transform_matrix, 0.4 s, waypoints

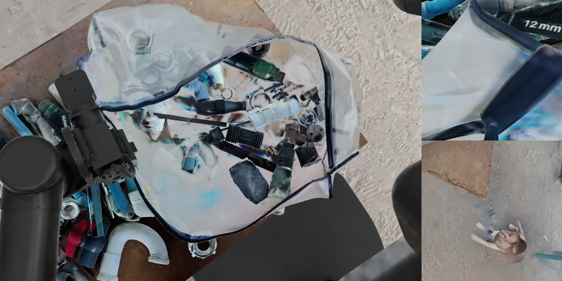R 366 -326 241, 78 24 -58, 28 -96 -2, 105. L 364 260 85, 3 8 -100, -10 -99 -8, 23. Camera 164 182 970, 17 -11 -98, -54 -84 0
right matrix: 0.562 0.281 0.778 0.366 0.145 -0.959 0.242 -0.326 0.814 -0.023 -0.580 0.241; gripper: 0.105
left matrix: 0.994 -0.102 0.027 0.364 -0.104 -0.992 0.078 0.260 0.019 -0.080 -0.997 0.085; gripper: 0.023

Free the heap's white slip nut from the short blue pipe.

left matrix: 0.995 -0.104 0.008 0.371 -0.105 -0.991 0.086 0.257 -0.002 -0.087 -0.996 0.069
